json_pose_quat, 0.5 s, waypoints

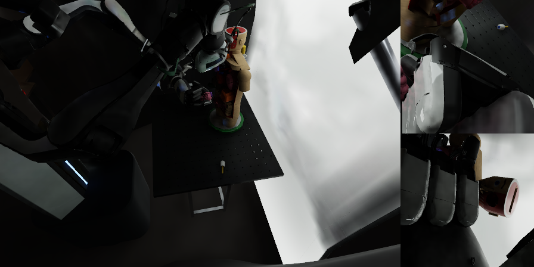R 497 29 382, 56 81 19, -17 -11 98, 86, tips 45 137 77, 52 25 83, 28 80 14, 41 79 -2, 54 79 -14. L 533 133 44, 65 -8 -75, -14 -99 -1, 46, tips 38 -110 76, 38 -38 78, 23 -73 15, 37 -72 0, 52 -72 -12. Camera 352 -564 630, 14 64 -76, 97 -23 -2
{"right": {"position": [0.497, 0.029, 0.382], "rotation": [0.259, 0.167, 0.616, 0.725], "gripper": 0.086, "thumb": [0.045, 0.137, 0.077], "index": [0.052, 0.025, 0.083], "middle": [0.028, 0.080, 0.014], "ring": [0.041, 0.079, -0.002], "little": [0.054, 0.079, -0.014]}, "left": {"position": [0.533, 0.133, 0.044], "rotation": [0.017, 0.934, -0.066, 0.351], "gripper": 0.046, "thumb": [0.038, -0.110, 0.076], "index": [0.038, -0.038, 0.078], "middle": [0.023, -0.073, 0.015], "ring": [0.037, -0.072, 0.000], "little": [0.052, -0.072, -0.012]}}

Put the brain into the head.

{"right": {"position": [0.498, 0.029, 0.382], "gripper": 0.084}, "left": {"position": [0.523, 0.138, 0.090], "rotation": [0.018, 0.932, -0.065, 0.355], "gripper": 0.028, "little": [0.053, -0.072, -0.012]}}
